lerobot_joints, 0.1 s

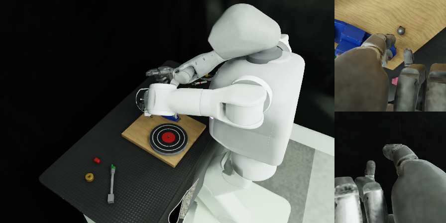R joints 72 -40 -9 73 2 -28 21, 604 -121 197, 56 83 5, -68 42 60, 25, tips -43 -79 196, -38 -110 194, -21 -77 97, -3 -80 91, 17 -87 79. L joints 91 -13 -37 68 -85 -4 -15, 500 13 65, 0 0 -100, 94 -34 0, 24, tips -43 84 194, -41 113 193, -20 80 101, 0 82 92, 19 85 84. Camera -75 837 1086, 35 -61 -71, -86 -51 1
{"right_j1.pos": 72.4, "right_j2.pos": -40.3, "right_j3.pos": -8.8, "right_j4.pos": 72.9, "right_j5.pos": 1.7, "right_j6.pos": -27.7, "right_j7.pos": 21.4, "right_grip.pos": 26, "right_thumb_x.pos": -42.6, "right_thumb_y.pos": -79.4, "right_thumb_z.pos": 195.9, "right_index_x.pos": -38.3, "right_index_y.pos": -109.8, "right_index_z.pos": 194.3, "right_middle_x.pos": -21.4, "right_middle_y.pos": -76.6, "right_middle_z.pos": 97.0, "right_ring_x.pos": -2.9, "right_ring_y.pos": -80.1, "right_ring_z.pos": 91.3, "right_little_x.pos": 17.1, "right_little_y.pos": -86.7, "right_little_z.pos": 79.3, "left_j1.pos": 90.6, "left_j2.pos": -13.0, "left_j3.pos": -36.8, "left_j4.pos": 67.7, "left_j5.pos": -84.6, "left_j6.pos": -4.4, "left_j7.pos": -15.4, "left_grip.pos": 24, "left_thumb_x.pos": -43.0, "left_thumb_y.pos": 84.1, "left_thumb_z.pos": 194.0, "left_index_x.pos": -41.1, "left_index_y.pos": 113.4, "left_index_z.pos": 193.4, "left_middle_x.pos": -20.3, "left_middle_y.pos": 79.7, "left_middle_z.pos": 100.5, "left_ring_x.pos": 0.0, "left_ring_y.pos": 81.8, "left_ring_z.pos": 91.6, "left_little_x.pos": 18.9, "left_little_y.pos": 85.5, "left_little_z.pos": 83.9}

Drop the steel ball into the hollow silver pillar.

{"right_j1.pos": 72.4, "right_j2.pos": -40.3, "right_j3.pos": -8.8, "right_j4.pos": 72.9, "right_j5.pos": 1.7, "right_j6.pos": -27.7, "right_j7.pos": 21.3, "right_grip.pos": 28, "right_thumb_x.pos": -42.6, "right_thumb_y.pos": -79.4, "right_thumb_z.pos": 195.9, "right_index_x.pos": -38.3, "right_index_y.pos": -109.6, "right_index_z.pos": 194.3, "right_middle_x.pos": -21.4, "right_middle_y.pos": -76.7, "right_middle_z.pos": 97.0, "right_ring_x.pos": -2.9, "right_ring_y.pos": -80.1, "right_ring_z.pos": 91.3, "right_little_x.pos": 17.1, "right_little_y.pos": -86.7, "right_little_z.pos": 79.3, "left_j1.pos": 89.4, "left_j2.pos": -12.3, "left_j3.pos": -37.1, "left_j4.pos": 66.0, "left_j5.pos": -84.8, "left_j6.pos": -5.0, "left_j7.pos": -14.7, "left_grip.pos": 27, "left_thumb_x.pos": -42.9, "left_thumb_y.pos": 84.2, "left_thumb_z.pos": 193.9, "left_index_x.pos": -41.0, "left_index_y.pos": 113.0, "left_index_z.pos": 193.2, "left_middle_x.pos": -20.3, "left_middle_y.pos": 79.7, "left_middle_z.pos": 100.5, "left_ring_x.pos": 0.0, "left_ring_y.pos": 81.8, "left_ring_z.pos": 91.6, "left_little_x.pos": 18.9, "left_little_y.pos": 85.5, "left_little_z.pos": 83.8}
